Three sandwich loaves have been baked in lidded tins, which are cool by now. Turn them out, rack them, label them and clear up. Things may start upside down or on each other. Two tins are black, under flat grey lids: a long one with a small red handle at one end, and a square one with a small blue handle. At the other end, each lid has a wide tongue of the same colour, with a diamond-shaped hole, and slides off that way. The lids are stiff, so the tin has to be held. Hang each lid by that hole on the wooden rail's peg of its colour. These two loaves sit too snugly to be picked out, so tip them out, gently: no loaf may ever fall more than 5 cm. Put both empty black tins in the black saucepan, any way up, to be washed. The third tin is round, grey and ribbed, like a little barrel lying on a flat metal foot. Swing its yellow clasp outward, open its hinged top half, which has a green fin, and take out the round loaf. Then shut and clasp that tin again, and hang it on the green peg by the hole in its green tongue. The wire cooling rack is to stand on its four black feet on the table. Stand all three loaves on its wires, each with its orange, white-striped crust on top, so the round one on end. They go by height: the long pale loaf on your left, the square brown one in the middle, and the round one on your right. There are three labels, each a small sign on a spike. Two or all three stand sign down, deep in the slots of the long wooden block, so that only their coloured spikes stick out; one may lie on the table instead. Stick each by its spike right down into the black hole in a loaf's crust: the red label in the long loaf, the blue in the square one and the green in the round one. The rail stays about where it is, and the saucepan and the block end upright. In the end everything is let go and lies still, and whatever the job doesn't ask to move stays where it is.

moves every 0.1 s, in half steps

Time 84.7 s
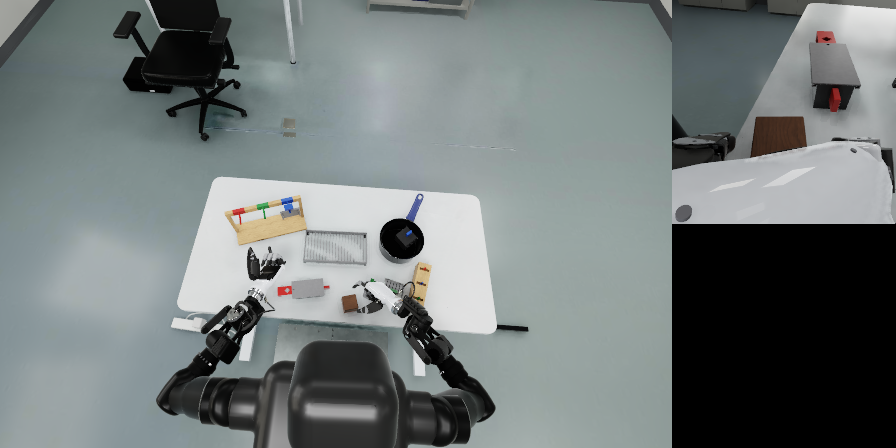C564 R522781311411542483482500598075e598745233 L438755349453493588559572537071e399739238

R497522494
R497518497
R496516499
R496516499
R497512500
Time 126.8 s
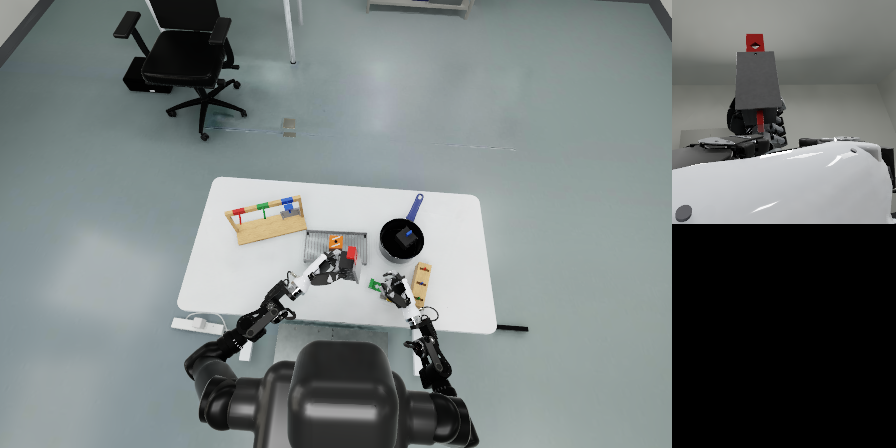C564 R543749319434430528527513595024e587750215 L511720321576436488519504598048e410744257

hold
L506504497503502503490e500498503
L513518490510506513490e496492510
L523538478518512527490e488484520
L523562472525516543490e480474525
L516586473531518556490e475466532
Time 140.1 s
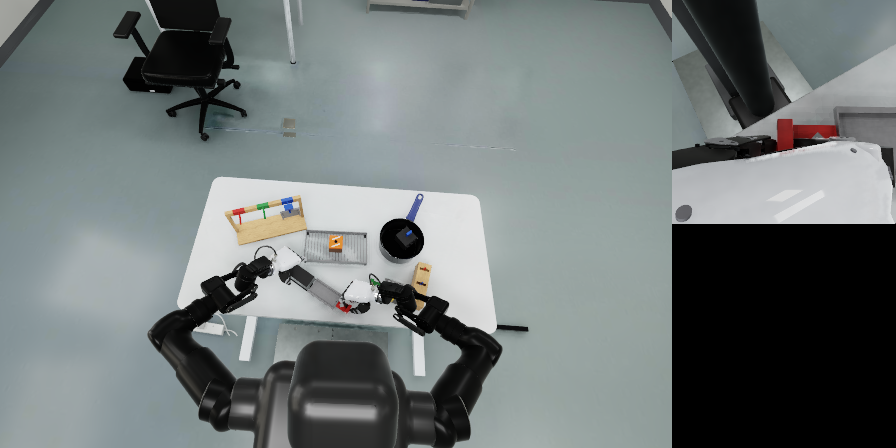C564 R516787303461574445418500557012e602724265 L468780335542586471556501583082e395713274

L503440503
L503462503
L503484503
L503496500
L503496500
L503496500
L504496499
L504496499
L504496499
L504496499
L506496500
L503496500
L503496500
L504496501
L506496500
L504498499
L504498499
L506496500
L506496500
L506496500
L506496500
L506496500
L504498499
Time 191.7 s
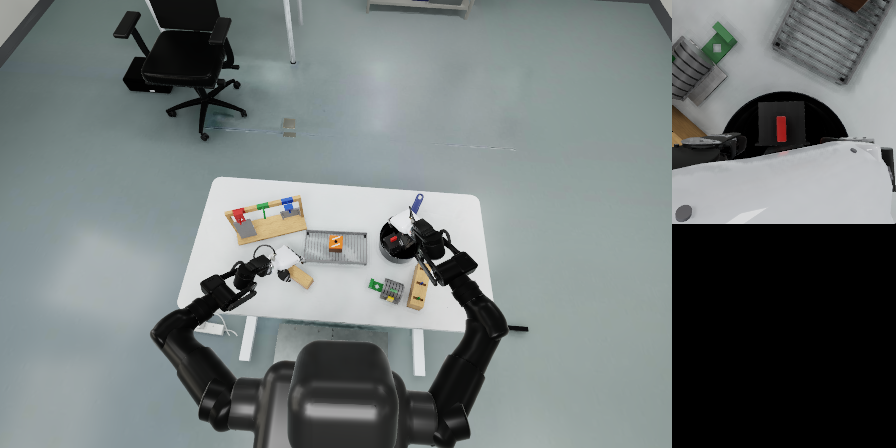C564 R558757364475596488457500590059e597698279 L466785337541587471557500582067e396714274

L503508497
L501508499
L501508499
L501510499
L503510500
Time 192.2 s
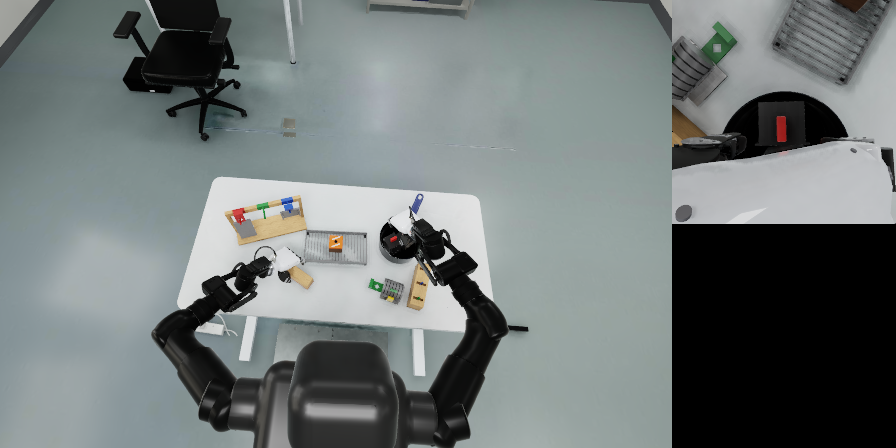C564 R558757364475596488457500590059e597698279 L466787337541587471557500582067e397715274

L503510500
L501510499
L501510499
L501506499
L504506499
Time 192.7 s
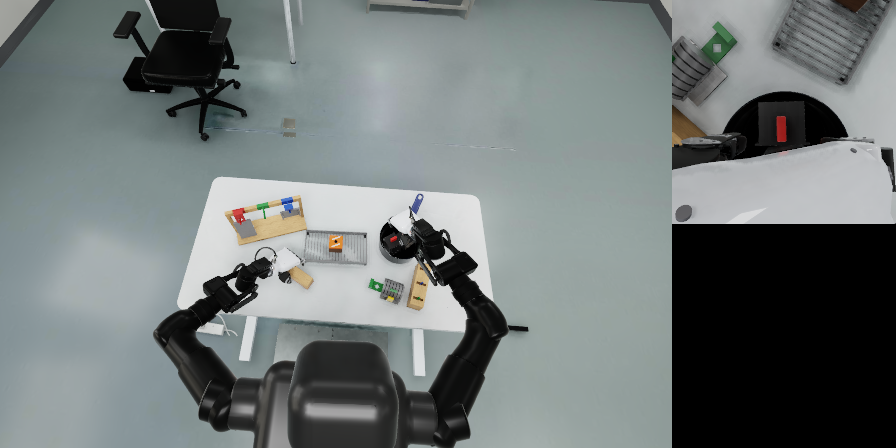C564 R558757364475596488457500590059e597698279 L466789337541587471557500582067e397716274

L504508499
L501510499
L501510499
L501508499
L503504500500498500460
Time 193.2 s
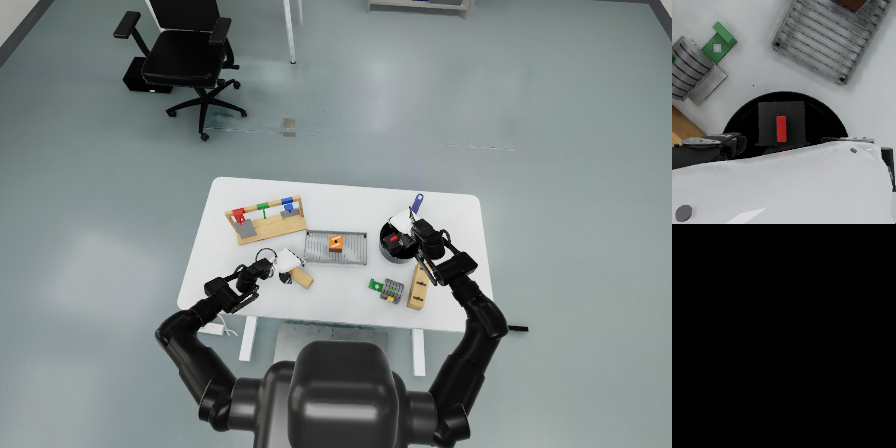C564 R558757364475596488457500590060e597698279 L466791337541587471557500582055e398717274

L503502500500498500460
L504500499500500500462
L503500497500500500465
L503500497499500499465
L503500497499500499465
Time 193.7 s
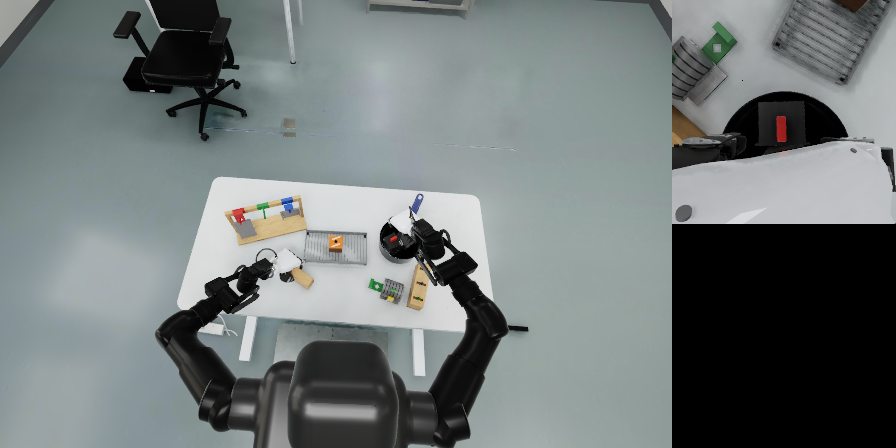C564 R558757364475596488457500590060e597698279 L467791336541587471557501582041e398717274

hold
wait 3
L500486500
L500470500
L499460504
L499460504
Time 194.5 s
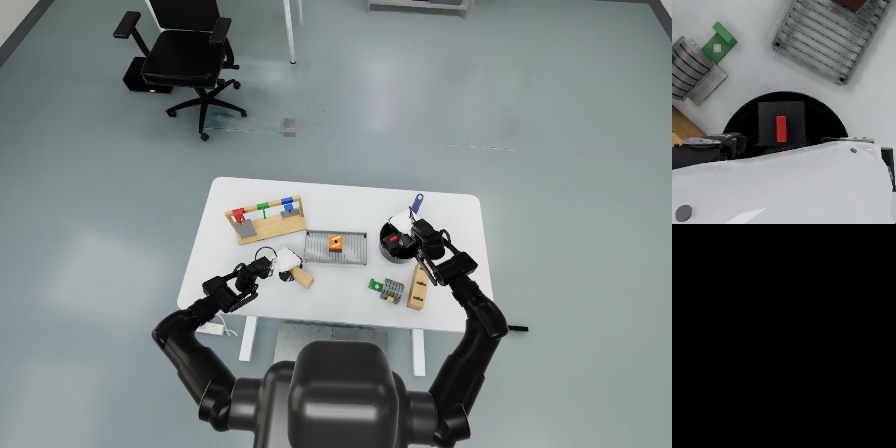C564 R558757364475596488457500590060e597698279 L467786336541586471556501583041e397715274

L499474504
L499488504
L497496503
L499498501
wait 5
R490498493500502511500 L508490503500498494490
R482498487500504523500 L517482503499496490490
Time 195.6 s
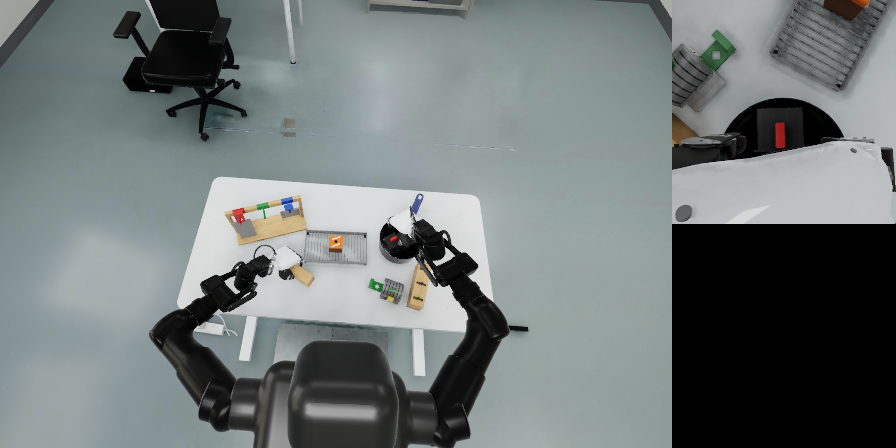C564 R556756363469594488458498591060e598699278 L468782337544585471556499583041e396714274

R485500484500504523500 L518482502496496490490
R486504483500504523500 L521486499496496490490
R483506483499506525500 L525488501496496487490
R488510481500506523500 L525492501496496487490
R485510481500506523500 L523492500496496487490
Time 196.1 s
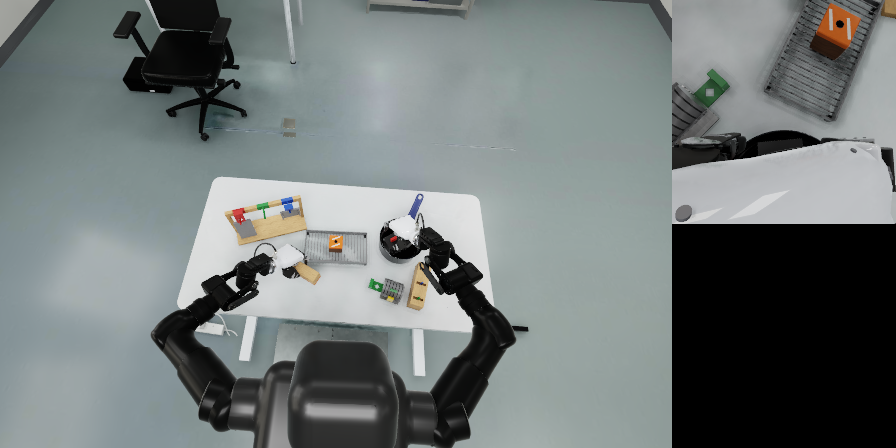C564 R551757360449586490463489592060e603703273 L473778337553579471552497585041e397715274

R482510481499506525500 L524490502497494486490
R485510481500506523500 L523492503499496487490
R486508480497506523500 L521492502497496489490
R482506481498506524500 L524488502496496487490
R483506483500506523500 L523490503496496487490
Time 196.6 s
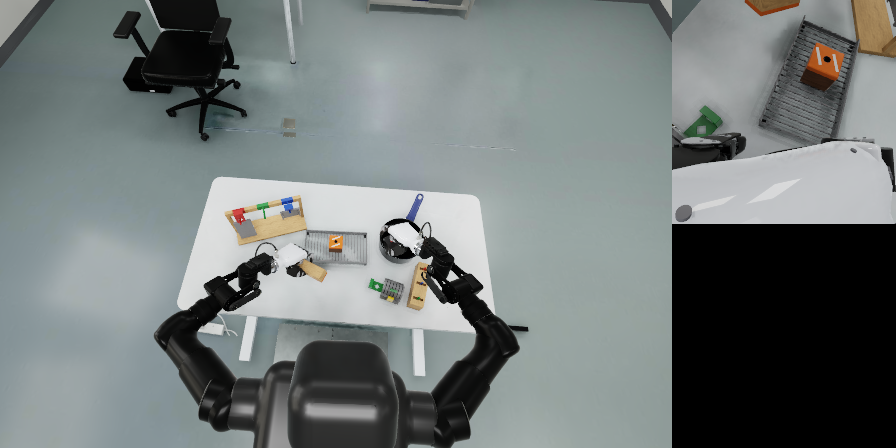C564 R546758355431572493472482594060e606708268 L479775338563572472548493588041e398718274

R482508481498508524500 L523490503496494487490
R481506480498508524500 L523488503497494486490
R482508481498508521500 L523488500496496487490
R482506481498508521500 L524488499496498487490
R479506481498508524500 L524486502496496487490
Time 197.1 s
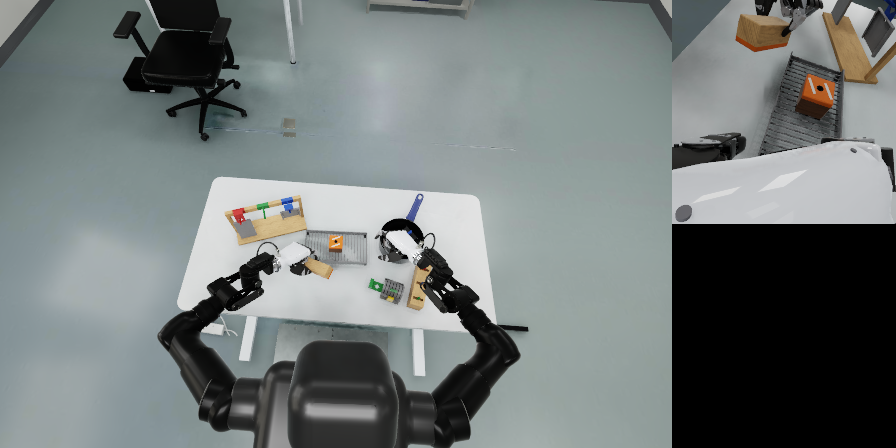C564 R541758351417556498483478596060e608714264 L484772339572564473543490590041e399720274

R481508483498508524500 L521488502496496487490
R479508481497508523500 L521488502496496487490
R475506480497508523500 L524488502496496487490
R474506481498508524500 L524488502496496487490
R474508481498508524500 L521488502496496487490
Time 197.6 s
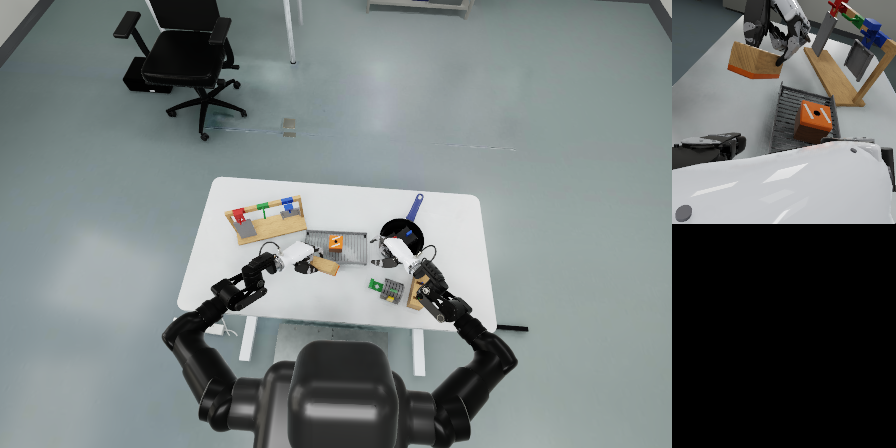C564 R535759348407537505496477597060e608720260 L489768339580554474538488592041e400723274

R474508481497508523500 L521488502496494487490
R474506481497506523500 L521488502496494487490
R482504487498504516500 L517494498497498491490
R483504488497504514500 L516494499499500493490
R479500487498506518500 L520490500497498491490
